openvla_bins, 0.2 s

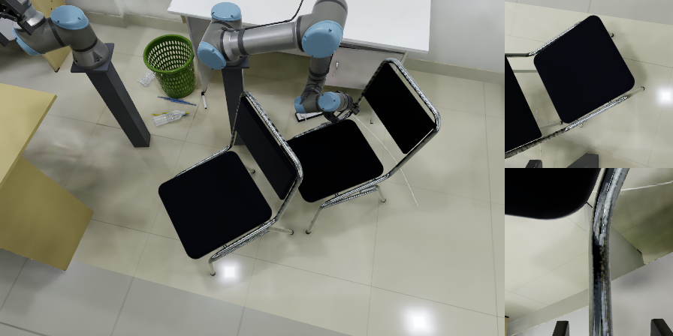R 466 -303 1628, 53 -13 84, -64 -71 29, 55. L -588 -327 883, 38 55 74, -92 18 33, 87. Camera 1146, -3 -44 -90

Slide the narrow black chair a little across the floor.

141 126 143 128 127 126 147 128 128 128 128 128 128 253
